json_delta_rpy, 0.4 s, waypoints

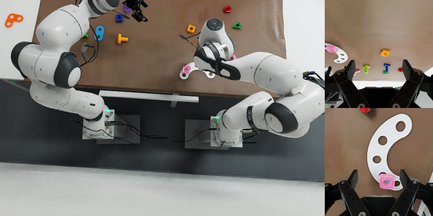R 309 -195 82, -1 0 -100, -100 -7 1, 80. L 505 110 209, 4 -55 -83, 100 7 0, 84. Camera -204 -13 1178, 20 1 -98, 6 -100 0

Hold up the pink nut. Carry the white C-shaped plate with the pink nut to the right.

{"right": {"position": {"x": -2.8, "y": -2.8, "z": 4.4}, "rotation": {"roll": -0.3, "pitch": -0.6, "yaw": -0.6}}, "left": {"position": {"x": -0.5, "y": 0.0, "z": 0.1}, "rotation": {"roll": -0.8, "pitch": 0.1, "yaw": 0.0}}}
